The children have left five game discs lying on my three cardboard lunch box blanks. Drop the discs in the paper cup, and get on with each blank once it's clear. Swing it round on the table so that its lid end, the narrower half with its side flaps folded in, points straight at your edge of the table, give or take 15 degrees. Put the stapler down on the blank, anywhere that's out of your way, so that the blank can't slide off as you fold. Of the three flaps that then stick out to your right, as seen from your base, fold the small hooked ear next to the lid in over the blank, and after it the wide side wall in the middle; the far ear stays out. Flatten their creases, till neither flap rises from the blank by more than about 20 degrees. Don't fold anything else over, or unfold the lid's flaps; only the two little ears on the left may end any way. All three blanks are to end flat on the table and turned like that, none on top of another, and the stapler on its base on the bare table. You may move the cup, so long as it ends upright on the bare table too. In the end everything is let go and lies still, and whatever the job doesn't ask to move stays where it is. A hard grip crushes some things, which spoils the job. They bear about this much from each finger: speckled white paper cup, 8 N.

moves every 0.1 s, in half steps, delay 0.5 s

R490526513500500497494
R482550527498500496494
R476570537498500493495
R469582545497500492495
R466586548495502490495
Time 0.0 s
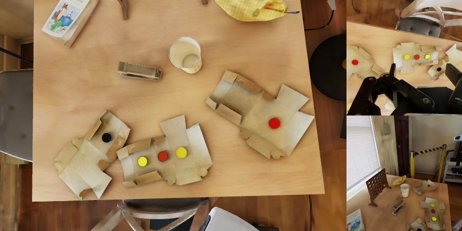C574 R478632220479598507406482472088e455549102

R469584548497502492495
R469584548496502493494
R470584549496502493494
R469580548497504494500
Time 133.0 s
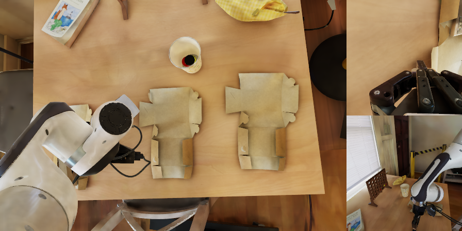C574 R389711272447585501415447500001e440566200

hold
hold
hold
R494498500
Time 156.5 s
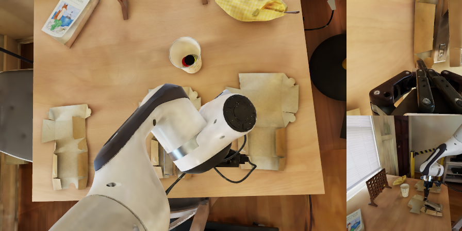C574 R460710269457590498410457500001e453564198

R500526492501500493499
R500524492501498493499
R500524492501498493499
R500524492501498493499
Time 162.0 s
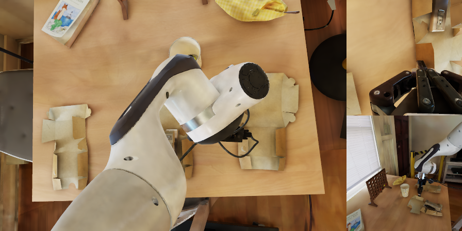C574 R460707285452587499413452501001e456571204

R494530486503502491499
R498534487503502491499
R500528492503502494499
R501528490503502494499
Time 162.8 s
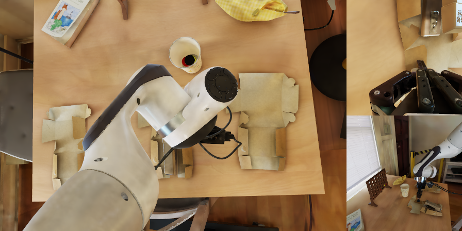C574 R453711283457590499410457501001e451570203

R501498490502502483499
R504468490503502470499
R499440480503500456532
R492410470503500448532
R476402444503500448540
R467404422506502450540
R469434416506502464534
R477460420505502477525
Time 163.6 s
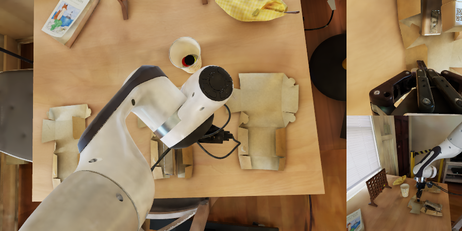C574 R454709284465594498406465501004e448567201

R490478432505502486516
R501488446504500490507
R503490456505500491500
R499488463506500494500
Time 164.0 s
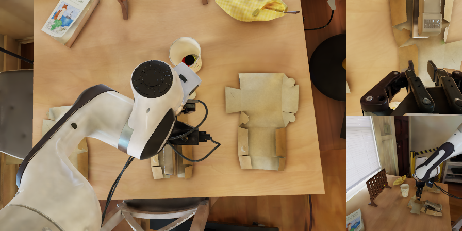C574 R451698280488599497401488500036e439560193

R495488468506500494500
R492486468506500494500
R492486470507498496500
R494486478506498497500
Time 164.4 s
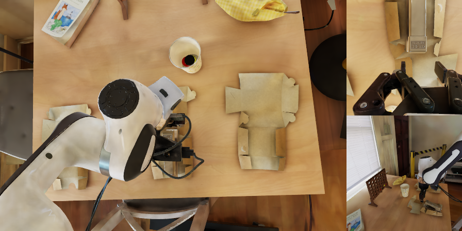C574 R448696272496600497400496501057e437554185

R497486480507498498500
R500488486506500500500
R501488487506500500500
R500488489
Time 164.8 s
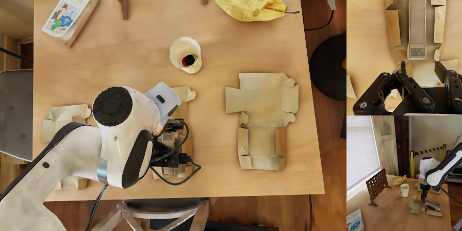C574 R447696269499600497400499501057e436553183

R498488487
R497490489
R495492490
R498494493
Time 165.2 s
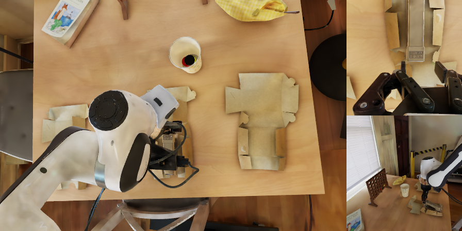C574 R447696268500600497400500501057e436552182

R501498499
hold
R503502503
R502502504
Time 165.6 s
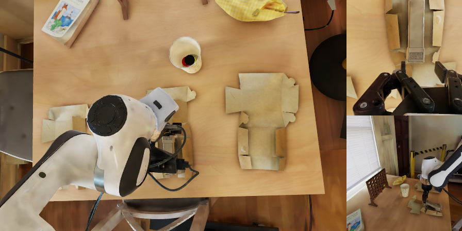C574 R447695267500600499400500501057e436551180

R502502504
R502502504
R502502504
R502502504
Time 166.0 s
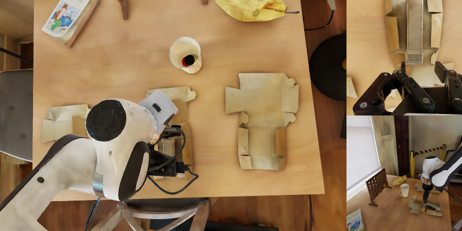C574 R447694266500600500400500501057e437551179

R502502504
R502502504
R502502504
R502502504
R502502504
R502504504
R501504501
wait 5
R502504477
R503510453
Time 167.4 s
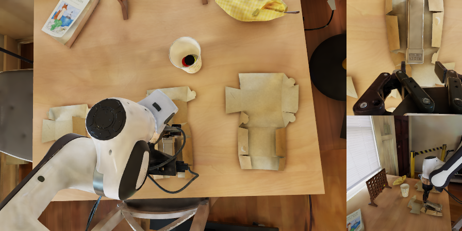C574 R447694267500600500400500501057e436551180

R505516433
R505518419
R501524426
R497528436
R490534455
R488540472
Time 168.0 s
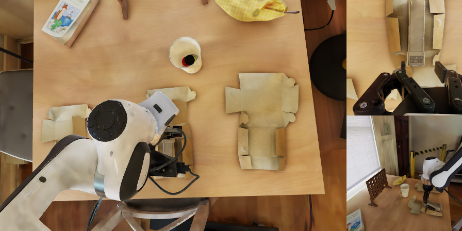C574 R448696264501600499400501501057e436551180

R491530483
R498520490
R500510494
R498502496
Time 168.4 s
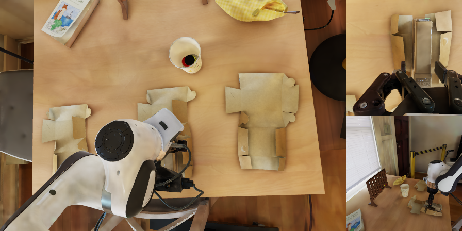C574 R450701256502600498400502502057e437551179

R496500496503498503460
R497500494503500503460
R498500493501500501460
R498498493501500501460
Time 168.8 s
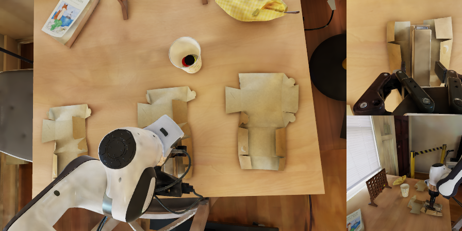C574 R449705254502600499400502502057e436552181

R498496496500500500466
R498496496499500501470
R498496496499500501470
R498496496499500501470
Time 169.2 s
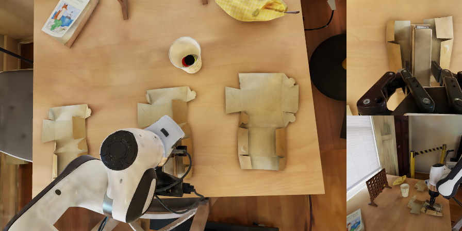C574 R448706254501600500400501502034e436552181

R498496496
R497496497
R499496499
hold
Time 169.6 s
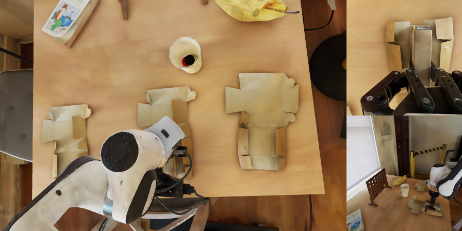C574 R448706254501600500400501501030e436552181

R499468501
R499440501
R514414502
R530400503
R555422503
R572450502
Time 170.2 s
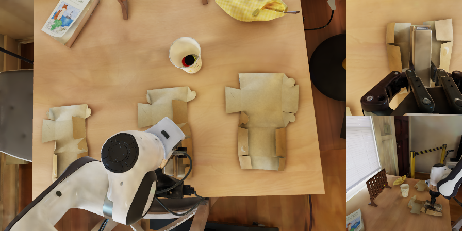C574 R448705253500600500400500501030e437551179

R584476502
R594494506498502496490
R598500510
R598502516
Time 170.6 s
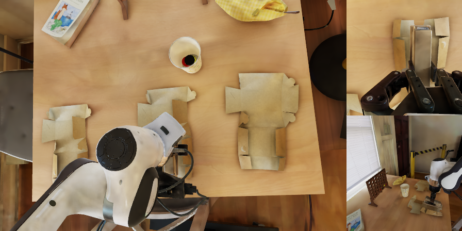C574 R452694255500600500400500500030e442547174

R602502523498502496490
R604504527
R603506531
R603506531
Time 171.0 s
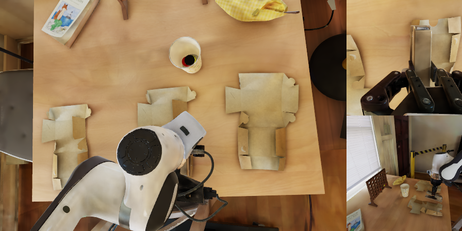C574 R465691254499600501400499502030e446546170

R606508531496502496490
R603508531496502496490
R606508531496502496490
R603510531
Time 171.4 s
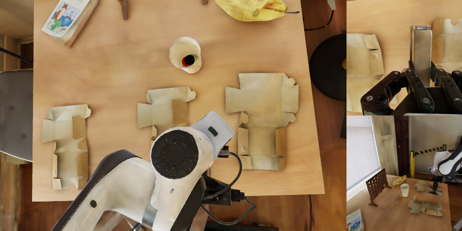C574 R477690255499600502400498503030e449546172

R596510530
R574510529
R559522528
R543530527
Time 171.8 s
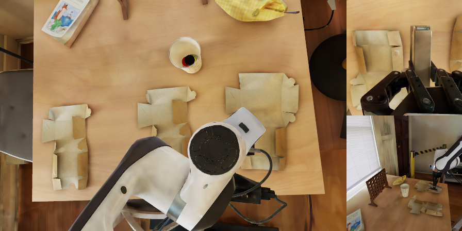C574 R493690257499600502400499504030e451548177

R535536525
R530536523
R527532523
R527528523
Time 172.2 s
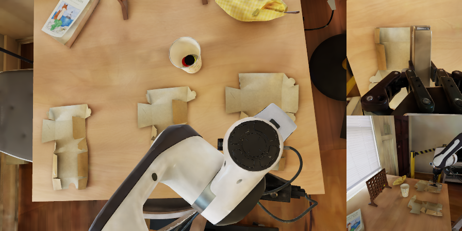C574 R504690258499600501400499505030e454551181

R527524523
R526524522
R525524523
R520522522
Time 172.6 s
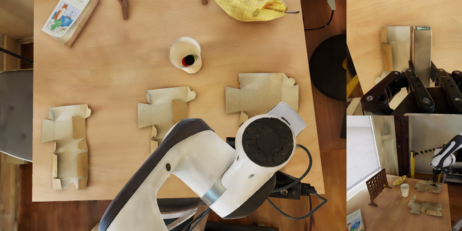C574 R508693258499600500400499505030e454553185

R516518521
R513514521
R510512521
R510512521
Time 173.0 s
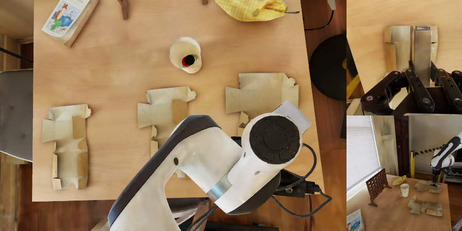C574 R510695259499600500400499505030e455555187

R510512518
R510512515
R509510511
R504506507
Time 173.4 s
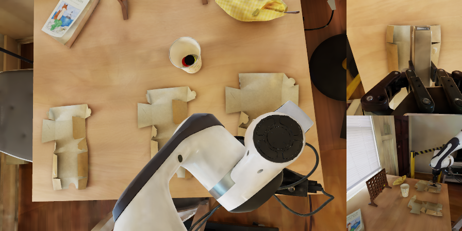C574 R511696259499600500400499504030e455556188

hold
hold
R499496499
R497494497
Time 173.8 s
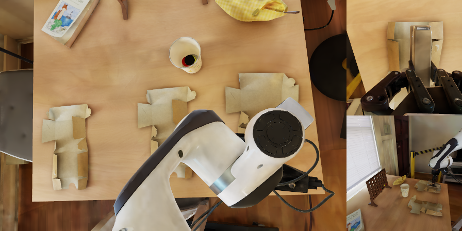C574 R512697261500600500400500504030e455557190

R497496497
R497496497
R497496497
R497496497
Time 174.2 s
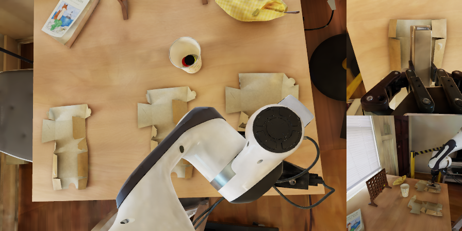C574 R513698262501600500400501504030e455558191

R497496497
R497496497
R497496497
R497496497
R498498496
R497498494
R497500494
R498500496
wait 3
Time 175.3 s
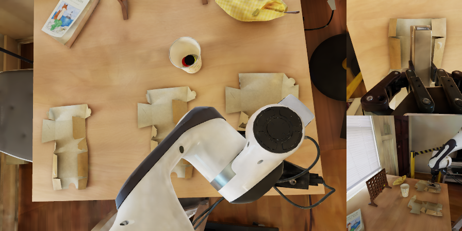C574 R513697262500600500400500504030e455558191

R502506507500502500490
R503510517500504500490
R503520517
R505530515
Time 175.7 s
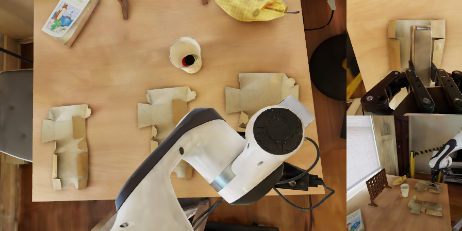C574 R512697261500600500400500505030e455558191

R507538515
R510544515
R515548517
R516548518
R517540519
R517530519
R517522519
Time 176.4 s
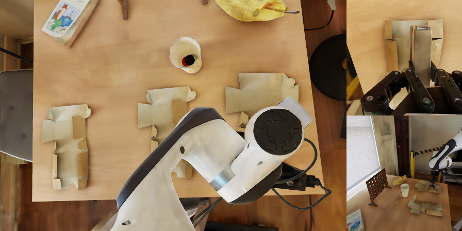C574 R511700261498600500400498506030e456558192

R516518521
R515518519501500496522
R513516515501500496522
R510514510500500497522
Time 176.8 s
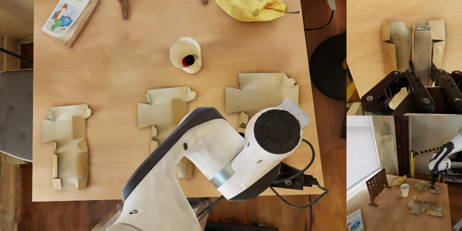C574 R511703261498600499400498506030e456560194

R507510504499500499515
R503506500499500499506
hold
R497498497
